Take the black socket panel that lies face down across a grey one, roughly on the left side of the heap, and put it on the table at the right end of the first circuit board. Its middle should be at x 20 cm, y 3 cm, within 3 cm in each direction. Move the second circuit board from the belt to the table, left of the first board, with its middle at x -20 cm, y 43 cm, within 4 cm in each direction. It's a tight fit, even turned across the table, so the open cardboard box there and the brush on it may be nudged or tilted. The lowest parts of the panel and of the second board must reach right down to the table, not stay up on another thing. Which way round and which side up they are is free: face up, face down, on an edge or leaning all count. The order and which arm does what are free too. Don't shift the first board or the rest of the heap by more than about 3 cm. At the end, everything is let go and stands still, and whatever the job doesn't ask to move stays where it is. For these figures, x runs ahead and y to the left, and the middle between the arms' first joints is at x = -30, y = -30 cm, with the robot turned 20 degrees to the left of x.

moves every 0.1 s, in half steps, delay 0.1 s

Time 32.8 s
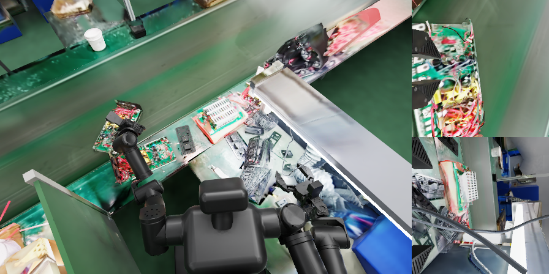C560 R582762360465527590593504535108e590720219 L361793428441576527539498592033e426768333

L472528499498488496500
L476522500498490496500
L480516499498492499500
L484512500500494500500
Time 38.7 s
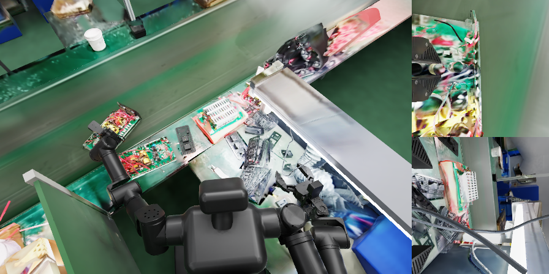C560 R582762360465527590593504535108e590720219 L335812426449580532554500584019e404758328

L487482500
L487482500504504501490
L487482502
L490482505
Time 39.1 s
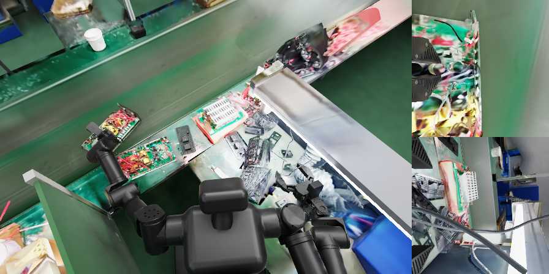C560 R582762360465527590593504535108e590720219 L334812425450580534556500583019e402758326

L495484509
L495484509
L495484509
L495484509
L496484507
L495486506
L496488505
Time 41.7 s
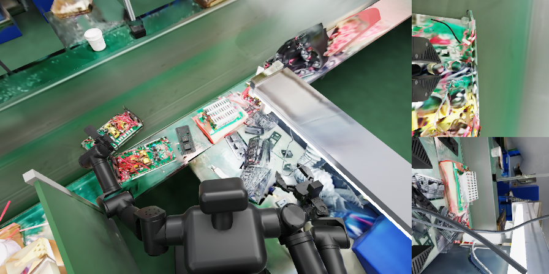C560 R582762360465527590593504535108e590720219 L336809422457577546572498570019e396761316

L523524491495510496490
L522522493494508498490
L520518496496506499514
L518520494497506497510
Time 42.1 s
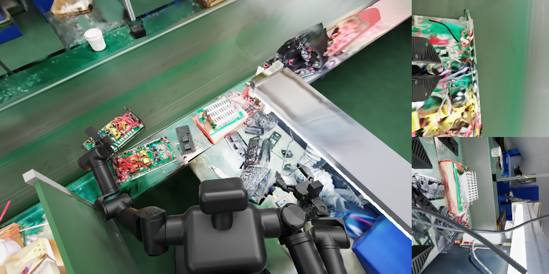C560 R582762360465527590593504535108e590720219 L337810421458578547574499567019e395762314

L517520496497504497509
L512524492494502498500
L511526491494502498500
L512528489494502498500
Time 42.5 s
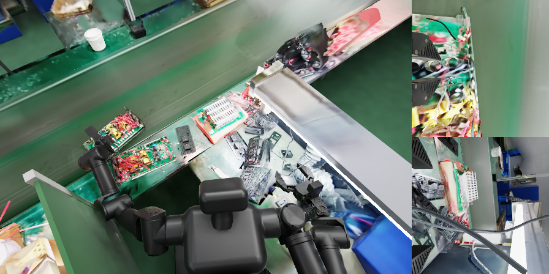C560 R582762360465527590593504535108e590720219 L338809422459577549575498566028e395762314

L509522492
L507514495
L504508498
L503504500
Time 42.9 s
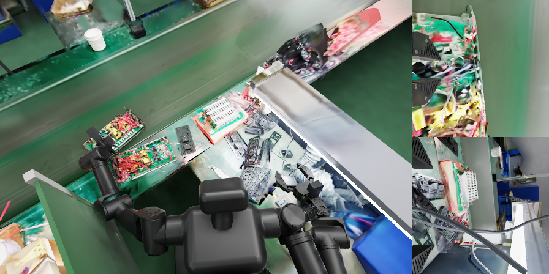C560 R582762360465527590593504535108e590720219 L339812421460578548576499566029e395762314

L503504500
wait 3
L505490497
L508476494
L518440497502496501500
L524412497505494504500
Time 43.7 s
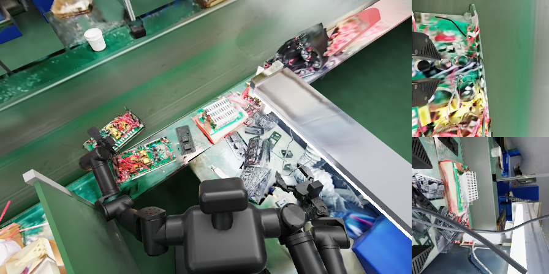C560 R582762360465527590593504535108e590720219 L341810419460579546576500565029e396763314

L550404519507494504514
L562408532509492505514
L571438543509494502520
L560460541506494502514e529504525
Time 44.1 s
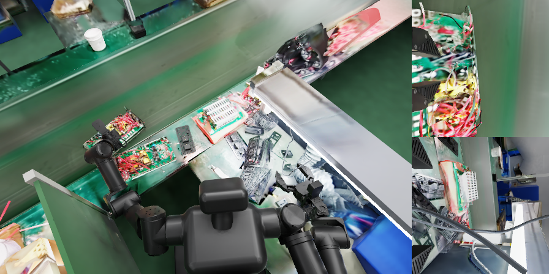C560 R582762360465527590593504535108e590720219 L352795423456577546573500569041e403766319

L555476537503494503509e523502520
L533486523
L537488527503498503506
L542484534503496503505
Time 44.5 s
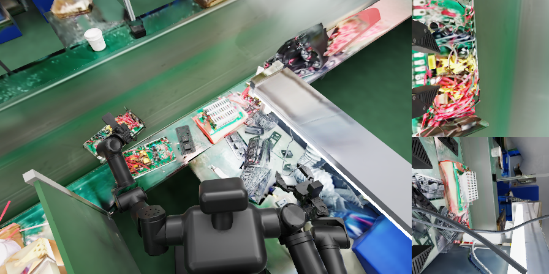C560 R582762360465527590593504535108e590720219 L363792429454576546571500570052e409767324

L561488542503498503500
L533490526
L533494526
L539494534502494501500
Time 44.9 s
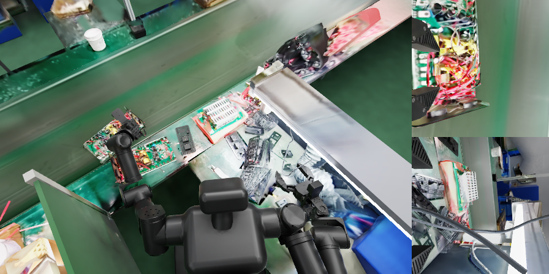C560 R582762360465527590593504535108e590720219 L373791436453575546570500571056e415767328

L557496544
L535496530
L523496522503498503500
L523496522
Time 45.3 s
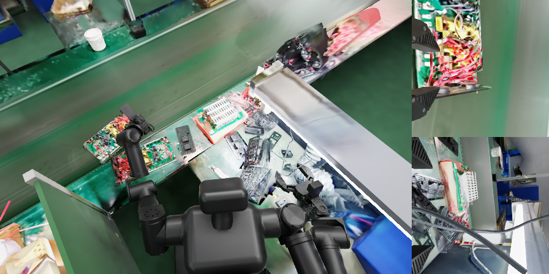C560 R582762360465527590593504535108e590720219 L382791442452575546569500572056e420766333

L532498525
L520496520
L513496516502496501500
L510496513
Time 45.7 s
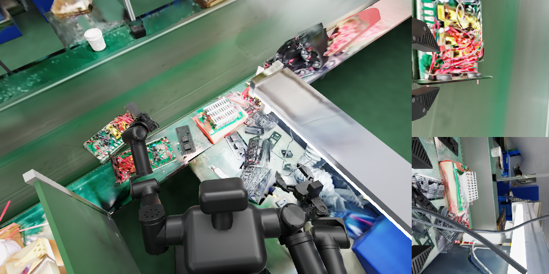C560 R582762360465527590593504535108e590720219 L388792446451574547569500572056e423765335

L505494507e492492503
L500494506e489492501
L496494505
L502496507
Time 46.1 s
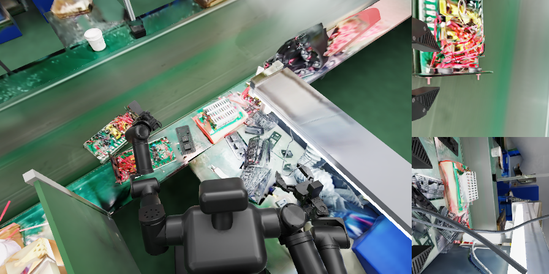C560 R582762360465527590593504535108e590720219 L390792448451574546569500573056e424764336

L503496508
L502496507
L499494504
L493492502
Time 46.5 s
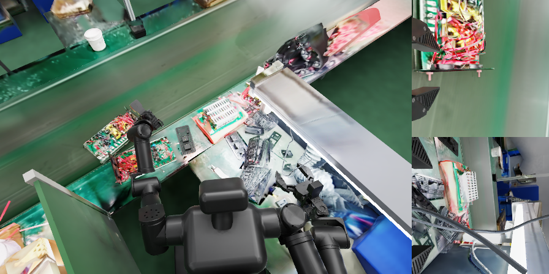C560 R582762360465527590593504535108e590720219 L392792450451574546569500573056e425764337

L493494502
L493494499
L496496499
L496496499
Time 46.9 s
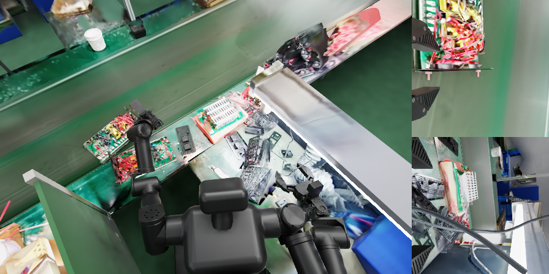C560 R582762360465527590593504535108e590720219 L392792450451574546568500573056e425763337

L496498499
hold
hold
hold
hold
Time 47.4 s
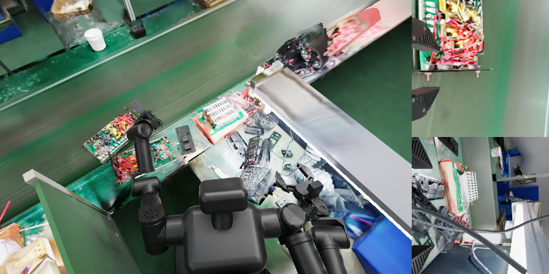C560 R582762360465527590593504535108e590720219 L391791450451574546568500573056e424763337

hold
L497508503
L495516503
L488532505
L485542508499498502500
L489538504
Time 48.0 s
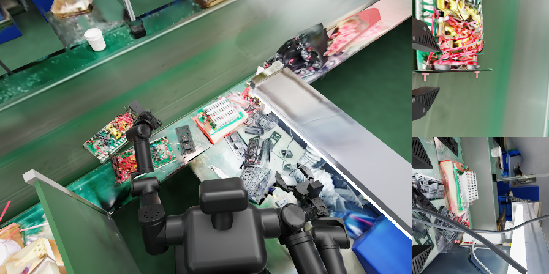C560 R582762360465527590593504535108e590720219 L389795451450573547568499574056e424763337

L495530506499500502491
L492522509502500501491
L492522506500500500493e484492500
L495518506e484492500
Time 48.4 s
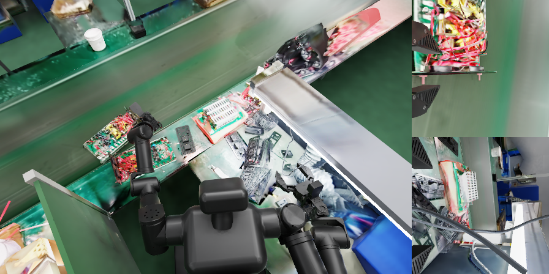C560 R582762360465527590593504535108e590720219 L388800452450573546567499574049e423763337

L493516505
L499512504
L497512503
L496512505
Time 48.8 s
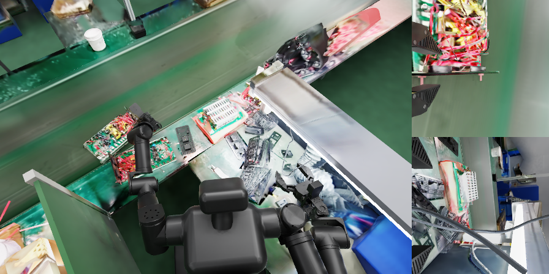C560 R582762360465527590593504535108e590720219 L386803453450573546567499574048e422762337

L496514505
L497508503499500502460
L500504500499500502460
L502500501500502500462
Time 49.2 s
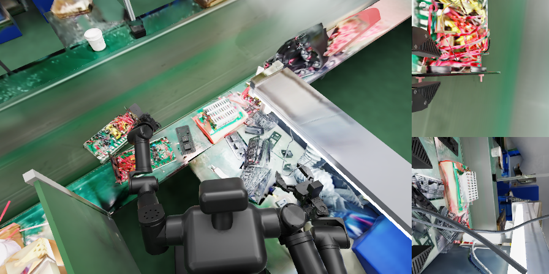C560 R582762360465527590593504535108e590720219 L385805454450573546567500574030e422761337

L503502500500502500481
L498502499499500502485
L498502499499500502485
L498502499500500500485
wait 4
L501496498
L502492494500502500490
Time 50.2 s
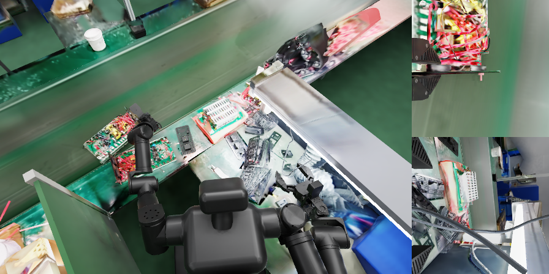C560 R582762360465527590593504535108e590720219 L386805454450573546567500574016e421762337

L510492485500508500490
L514492481502510501490
L513492488502508501490
L513492490501506498490
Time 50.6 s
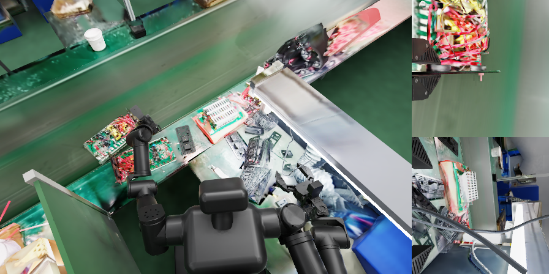C560 R582762360465527590593504535108e590720219 L387805451452573548571501571016e420765334

L513494490501506498490
L513494490503508500490
L515494492503508500490
L512494495
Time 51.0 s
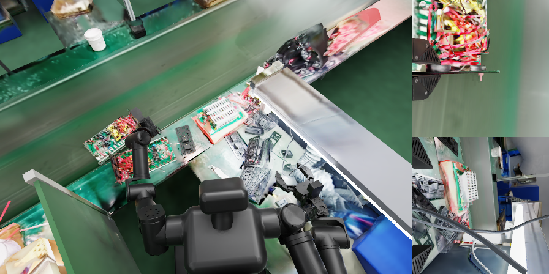C560 R582762360465527590593504535108e590720219 L389805448453573550574501568016e418767330

L511496496501504498490
L512496495501506498490
L511496496501504498529
L510496501501502498529
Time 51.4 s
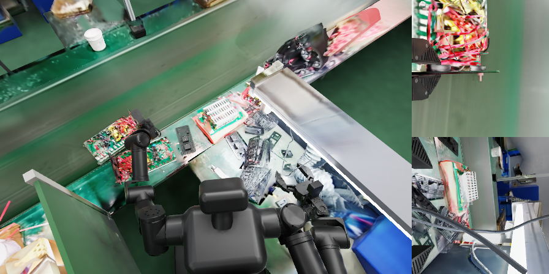C560 R582762360465527590593504535108e590720219 L390804446455573551575501566017e417769328

L507498504500502497526
L506500502498502499511
L506498502
L504498501
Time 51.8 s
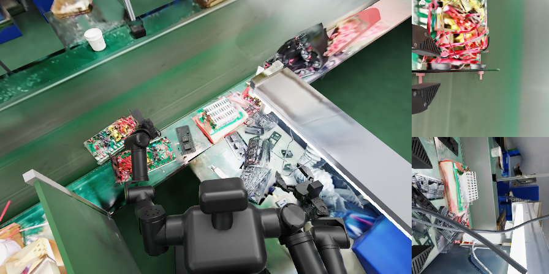C560 R582762360465527590593504535108e590720219 L390804446455573552576500565043e417769328

L504500501
L504500501
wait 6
L497504503498500499500
L492508506495500496500
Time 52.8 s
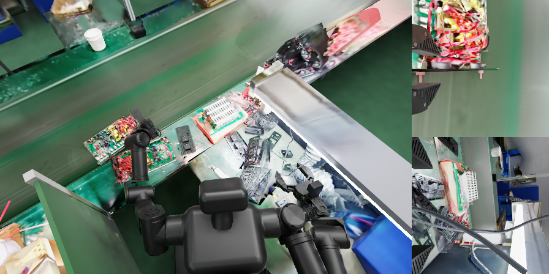C560 R582762360465527590593504535108e590720219 L390804447456573552576500565044e417768329

L481516513492500491500
L474522518489500488500
L477514512491498492500
L478510510
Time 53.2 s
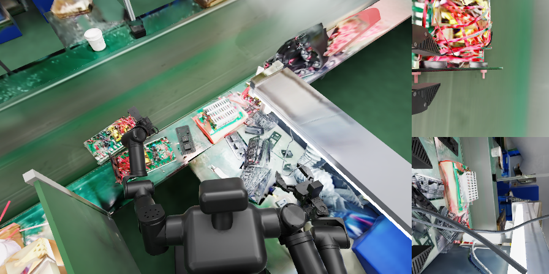C560 R582762360465527590593504535108e590720219 L388808449461579548576499564044e417763334

L484514513
L484518510
L485514508
L485510508
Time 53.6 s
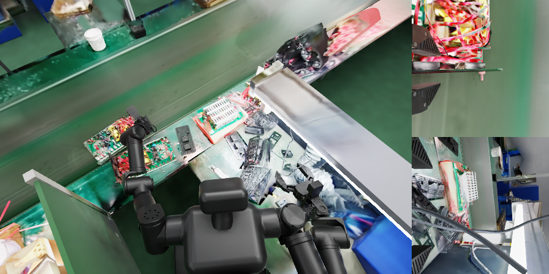C560 R582762360465527590593504535108e590720219 L386811452461580547576499565044e417759336

L489506506
L490506505
L489510506
L491510508
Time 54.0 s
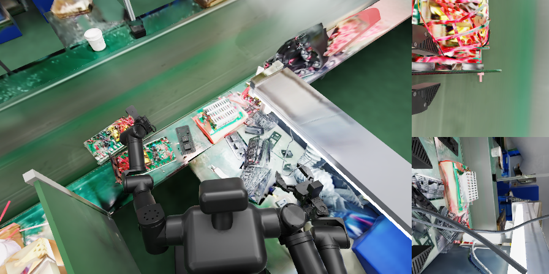C560 R582762360465527590593504535108e590720219 L384813453461580546576499565044e417757338

L493506505
L497502503500500500460
L497500500500500500460
L497498500500500500466
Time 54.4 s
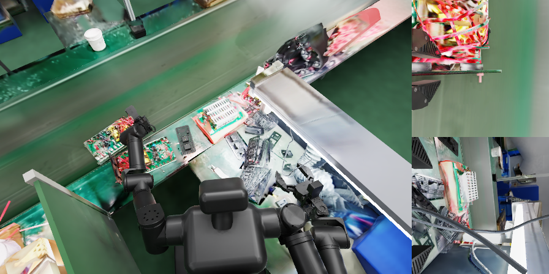C560 R582762360465527590593504535108e590720219 L383813454461580546576500565016e417756339

L499498502500500500485
L499498502500500500485
L499498502501500498485
hold
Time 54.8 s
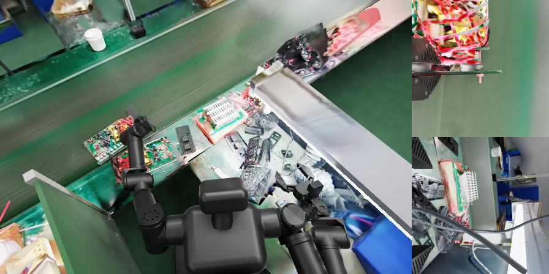C560 R582762360465527590593504535108e590720219 L383814453461580546576500565016e417755339

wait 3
L499490502
L499482502504500495490
L499458502509500489490
L495436503515500486490
L490410502520500480490
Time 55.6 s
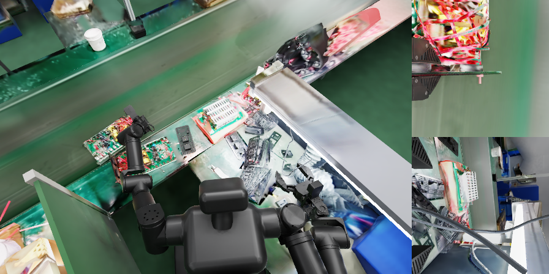C560 R582762360465527590593504535108e590720219 L383810453464580547576496565016e415756337

L489396498524500476490
L481384497527498475490
L480382496527498475490
L474380496525498477490
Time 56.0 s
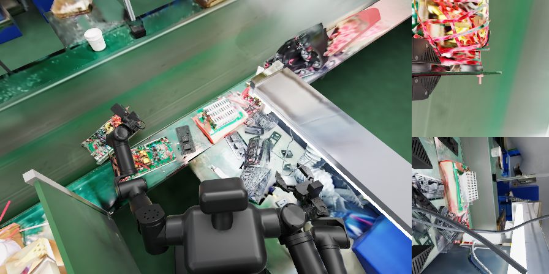C560 R582762360465527590593504535108e590720219 L381792451477578558573475563016e409757333

L464378493525496477490
L450378494524494478490
L442376497525490480490
L428384501523484483490
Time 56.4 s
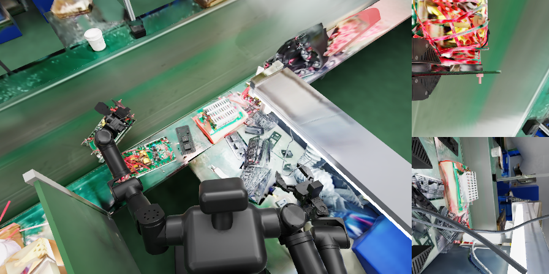C560 R582762360465527590593504535108e590720219 L376773449489572568566454559016e405755332

L423390507522482484490
L415402514522476487490
L409410517522470490490
L413434512515468495490
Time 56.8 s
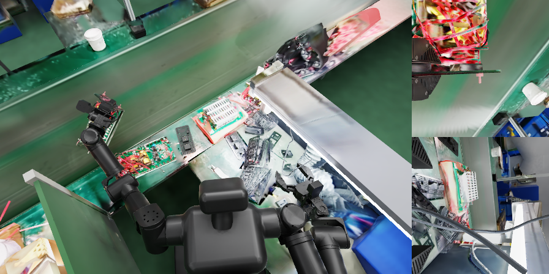C560 R582762360465527590593504535108e590720219 L359756452485564576550439562017e402748333

L418446509513468498490
L442456506510476501490
L448460505510476501490
L438460505510472501490
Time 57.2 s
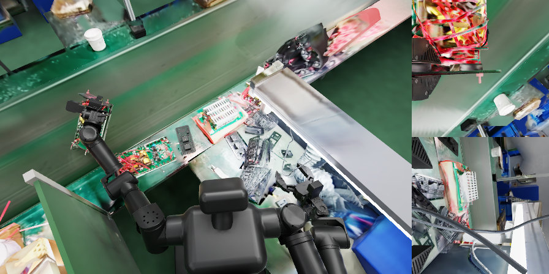C560 R582762360465527590593504535108e590720219 L347752452472561574537436567017e402745335

L448462503507478501490
L447464494507476501490
L437468491507468501490
L423474476506462502490
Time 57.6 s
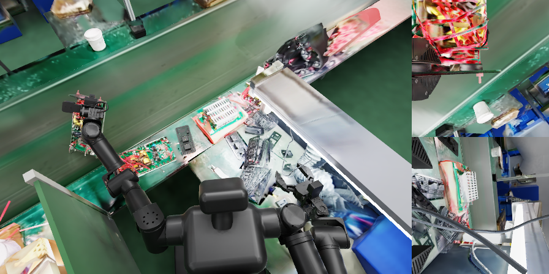C560 R582762360465527590593504535108e590720219 L334750451457559568522434571017e404743337

L430474471506464502490
L436478464504464501490
L440480456503464500490
L452480445502464501490
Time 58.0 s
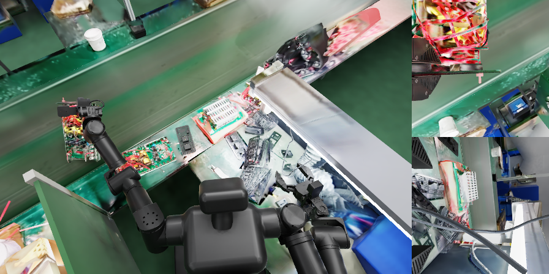C560 R582762360465527590593504535108e590720219 L322750445443559557505433574017e405742338

L461480435502464501490
L478480458503478503490
L481484455502478504490
L480488441500472503490
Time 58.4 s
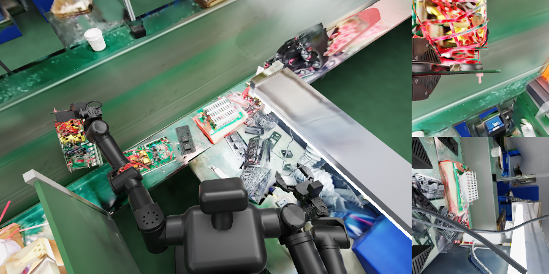C560 R582762360465527590593504535108e590720219 L316751434433561543488434574017e407745339

L479490445499476502490
L485504456494482500490
L488520453487480500490
L489526454487482500490e512502508
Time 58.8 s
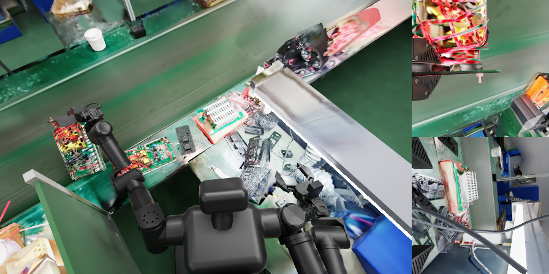C560 R582762360465527590593504535108e590720219 L314755425429564530476438574017e409747339

L494532464486488498490e512502508
L497542466484490494490
L494546464481488494490
L499546467481490494490
